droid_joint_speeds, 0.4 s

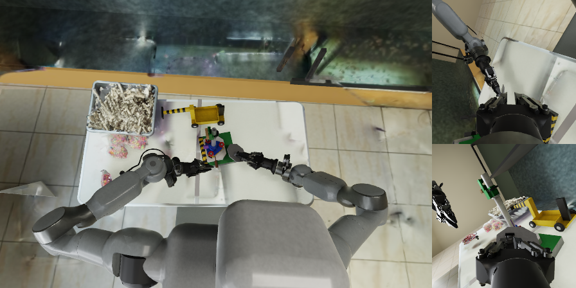R joints -16 41 -76 69 90 29 -46, 433 -59 152, 30 93 -19, 81 -36 -46, 18. L joints 47 -26 20 -114 35 -22 26, 340 67 233, 19 -76 -62, -42 51 -75, 19. Camera 70 47 1388, 32 0 -95, 5 -100 1

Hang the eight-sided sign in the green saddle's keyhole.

[-0.05, 0.16, 0.02, -0.14, 0.04, 0.01, -0.68, 1.00, 0.00, 0.00, 0.00, 0.00, 0.00, 0.00, 0.00, 0.80]
